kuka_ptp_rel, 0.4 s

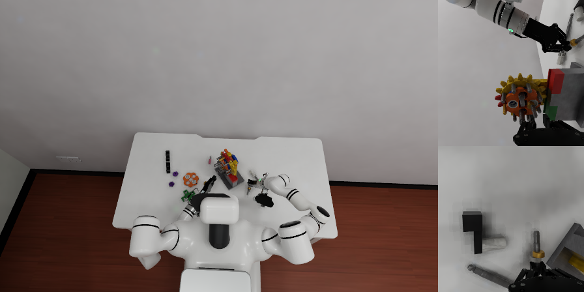R joints 25 97 55 78 50 -50 49, 379 -154 27, 32 30 -90, 22 90 37, 11. L joints 5 -120 -41 -50 -16 -54 271, 359 46 145, 85 -53 0, 0 -1 -100, 20. Camera -157 -18 1373, 50 3 -87, 4 -100 -2

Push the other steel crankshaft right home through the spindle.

R: PTP_REL {A1 0.39, A2 -2.56, A3 1.36, A4 5.63, A5 0.26, A6 -4.24, A7 3.05}
R: GRIP(0.0)
L: GRIP(20.0)
